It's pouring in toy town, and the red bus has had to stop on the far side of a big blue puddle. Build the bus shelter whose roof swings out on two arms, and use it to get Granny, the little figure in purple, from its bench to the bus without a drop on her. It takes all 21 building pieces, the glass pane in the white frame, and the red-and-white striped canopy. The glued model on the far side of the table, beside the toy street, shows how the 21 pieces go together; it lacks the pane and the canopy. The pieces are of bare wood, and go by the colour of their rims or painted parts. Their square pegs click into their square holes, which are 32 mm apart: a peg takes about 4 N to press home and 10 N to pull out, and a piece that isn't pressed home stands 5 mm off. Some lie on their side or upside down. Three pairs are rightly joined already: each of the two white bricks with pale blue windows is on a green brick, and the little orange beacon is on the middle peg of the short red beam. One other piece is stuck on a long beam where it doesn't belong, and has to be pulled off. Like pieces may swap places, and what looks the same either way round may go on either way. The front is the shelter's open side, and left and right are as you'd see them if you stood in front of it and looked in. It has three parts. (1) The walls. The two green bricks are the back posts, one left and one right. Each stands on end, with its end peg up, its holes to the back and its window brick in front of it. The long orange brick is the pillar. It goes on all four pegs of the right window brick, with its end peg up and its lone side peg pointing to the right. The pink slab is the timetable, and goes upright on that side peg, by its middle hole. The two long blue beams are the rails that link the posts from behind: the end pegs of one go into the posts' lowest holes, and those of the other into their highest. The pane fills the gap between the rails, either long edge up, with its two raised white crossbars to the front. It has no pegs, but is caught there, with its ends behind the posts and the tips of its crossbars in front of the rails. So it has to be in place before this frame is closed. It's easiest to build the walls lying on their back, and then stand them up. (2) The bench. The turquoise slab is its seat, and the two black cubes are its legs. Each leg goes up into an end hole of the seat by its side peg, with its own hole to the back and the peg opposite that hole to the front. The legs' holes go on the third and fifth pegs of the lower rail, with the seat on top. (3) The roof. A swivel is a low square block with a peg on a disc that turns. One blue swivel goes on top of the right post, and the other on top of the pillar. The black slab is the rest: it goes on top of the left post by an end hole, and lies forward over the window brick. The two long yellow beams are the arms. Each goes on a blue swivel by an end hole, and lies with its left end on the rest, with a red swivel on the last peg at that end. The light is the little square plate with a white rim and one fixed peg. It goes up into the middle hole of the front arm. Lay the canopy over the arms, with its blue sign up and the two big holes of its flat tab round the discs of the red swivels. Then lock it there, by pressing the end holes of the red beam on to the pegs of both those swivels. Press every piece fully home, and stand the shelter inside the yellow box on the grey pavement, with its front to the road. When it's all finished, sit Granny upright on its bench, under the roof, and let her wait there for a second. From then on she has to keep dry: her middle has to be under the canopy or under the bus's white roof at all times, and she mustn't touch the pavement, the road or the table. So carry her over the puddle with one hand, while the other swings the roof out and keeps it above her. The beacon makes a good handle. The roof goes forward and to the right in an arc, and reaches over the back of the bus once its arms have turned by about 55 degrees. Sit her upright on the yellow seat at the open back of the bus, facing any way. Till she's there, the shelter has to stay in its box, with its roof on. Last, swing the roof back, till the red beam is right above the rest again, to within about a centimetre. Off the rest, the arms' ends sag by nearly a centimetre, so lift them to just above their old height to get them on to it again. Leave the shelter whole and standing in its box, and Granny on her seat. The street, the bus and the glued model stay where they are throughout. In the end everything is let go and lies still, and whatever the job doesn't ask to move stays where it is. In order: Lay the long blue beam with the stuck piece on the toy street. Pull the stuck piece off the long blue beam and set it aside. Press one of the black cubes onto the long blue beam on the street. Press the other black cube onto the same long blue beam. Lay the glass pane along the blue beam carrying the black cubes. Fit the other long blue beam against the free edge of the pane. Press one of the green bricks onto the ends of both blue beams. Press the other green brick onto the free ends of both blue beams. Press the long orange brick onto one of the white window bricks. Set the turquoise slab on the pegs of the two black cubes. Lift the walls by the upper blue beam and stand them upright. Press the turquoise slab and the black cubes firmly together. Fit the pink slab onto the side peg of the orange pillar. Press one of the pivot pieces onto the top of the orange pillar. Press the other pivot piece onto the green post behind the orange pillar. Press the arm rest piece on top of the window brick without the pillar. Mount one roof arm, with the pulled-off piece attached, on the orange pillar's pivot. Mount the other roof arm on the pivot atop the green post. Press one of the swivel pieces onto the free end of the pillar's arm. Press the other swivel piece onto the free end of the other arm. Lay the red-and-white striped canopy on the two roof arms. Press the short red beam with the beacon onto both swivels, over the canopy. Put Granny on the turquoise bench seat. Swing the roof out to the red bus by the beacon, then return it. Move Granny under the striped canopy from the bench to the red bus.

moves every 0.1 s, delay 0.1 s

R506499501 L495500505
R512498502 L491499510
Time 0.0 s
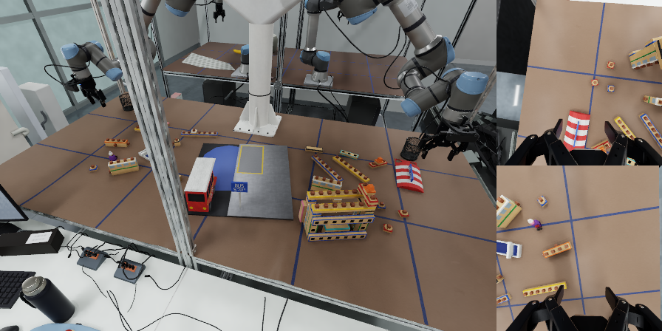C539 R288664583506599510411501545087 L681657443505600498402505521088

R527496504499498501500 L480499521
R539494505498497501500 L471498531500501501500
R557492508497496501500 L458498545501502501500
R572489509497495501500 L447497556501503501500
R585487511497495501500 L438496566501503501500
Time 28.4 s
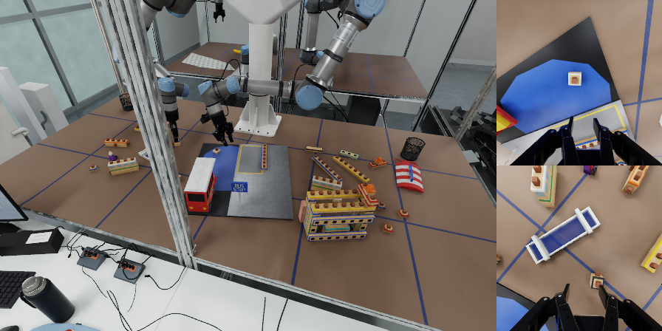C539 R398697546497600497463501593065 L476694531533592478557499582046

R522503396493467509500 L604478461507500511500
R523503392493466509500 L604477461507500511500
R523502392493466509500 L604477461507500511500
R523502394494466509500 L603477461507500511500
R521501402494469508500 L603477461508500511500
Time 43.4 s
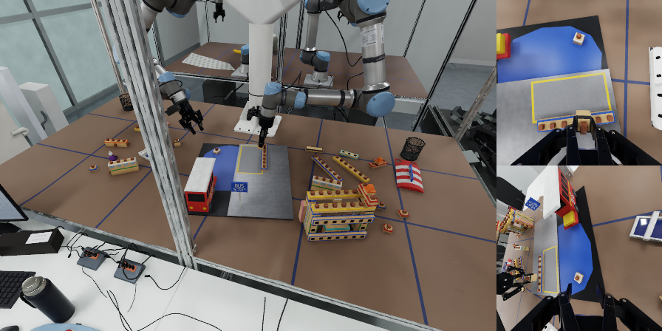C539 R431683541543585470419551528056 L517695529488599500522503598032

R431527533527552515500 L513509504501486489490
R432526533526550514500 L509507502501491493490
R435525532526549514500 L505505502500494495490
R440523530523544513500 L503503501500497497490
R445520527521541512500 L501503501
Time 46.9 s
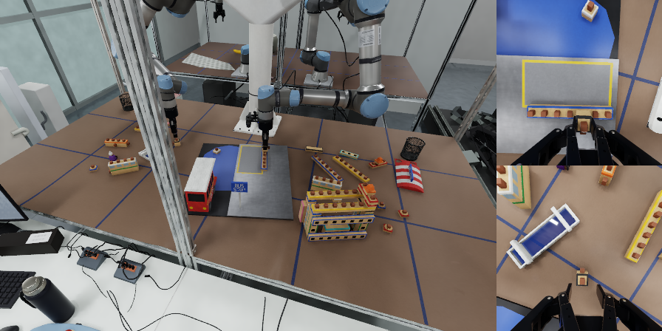C539 R395697559500600500477500597056 L522700530503600501509499600032

hold
L500501500500499501490
hold
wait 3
L501501500
L500501500
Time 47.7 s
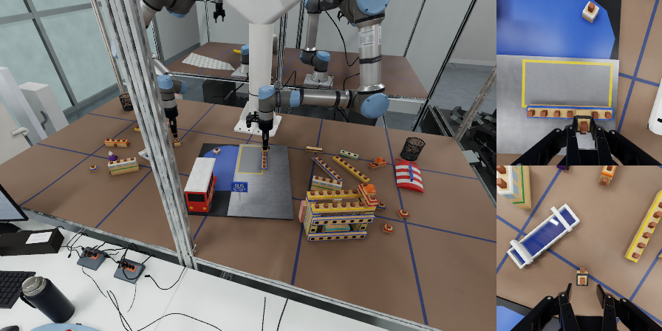C539 R395697559500600500477500597056 L522700530502600501508499600032

L500502500
hold
L500502500
L500502500
L500502500
L500502500
L500502500
hold
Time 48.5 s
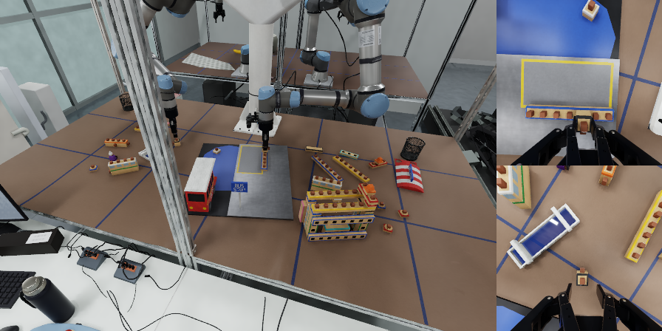C539 R395697559500600500477500597056 L522701530503600501508499600032

L499502500
L499502500
hold
hold
hold
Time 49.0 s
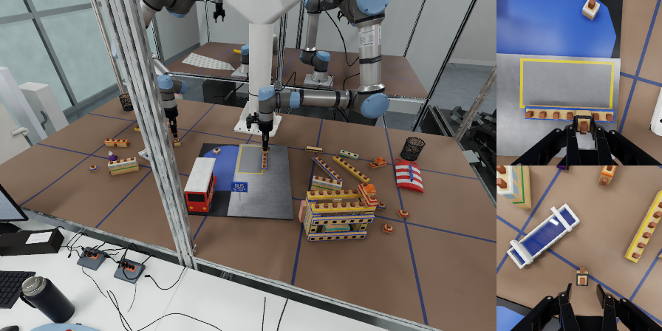C539 R395697559500600500477500597056 L522702530503600501508499600032

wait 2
L500500500
L500501500
L501502500
L501502500
L501503500
L502504500
L502504500
L502504500
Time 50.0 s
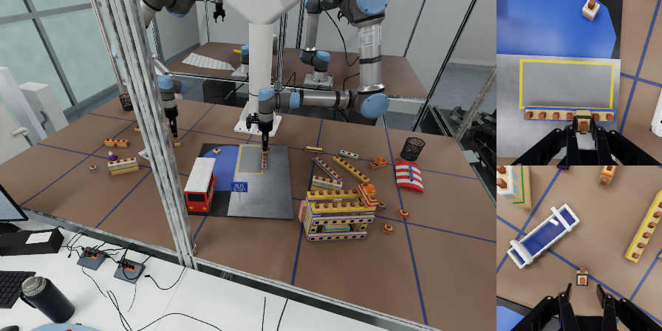C539 R395697559500600500477500597056 L522702530502600501508499600032

L502504500
L502504500
L502503500
L503503500
L503503500
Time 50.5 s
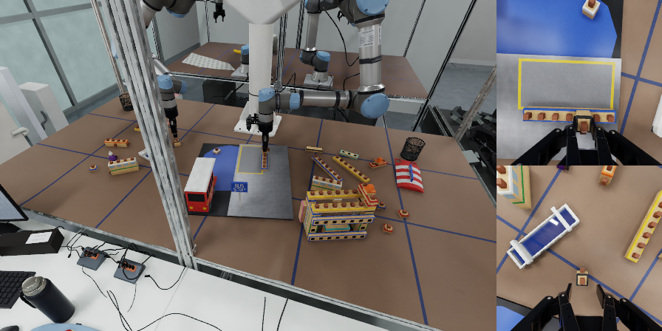C539 R395697559500600500477500597056 L522703530502600501508499600032

L503504500
L500500500
hold
L500499500
L501498500
L501498500
hold
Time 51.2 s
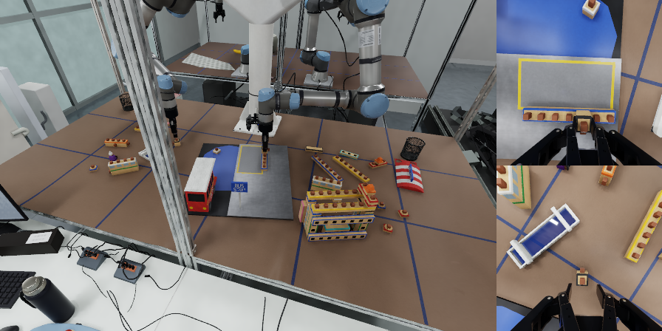C539 R395697559500600500477500597056 L522703530502600501508499600032

hold
hold
hold
hold
hold
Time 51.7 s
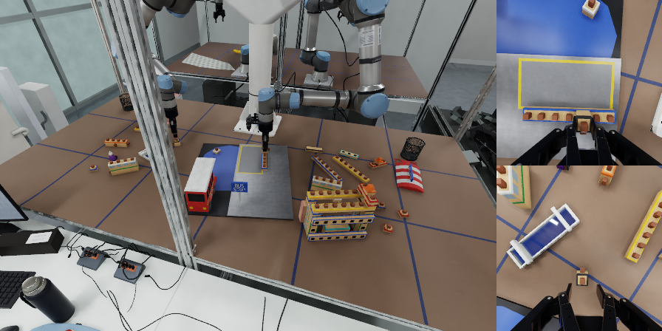C539 R395697559500600500477500597056 L522703531503600501508499600032

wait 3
L501502500
L501502500501501500490
L501502500
L501503500
L502503500
L502504499
L502504499
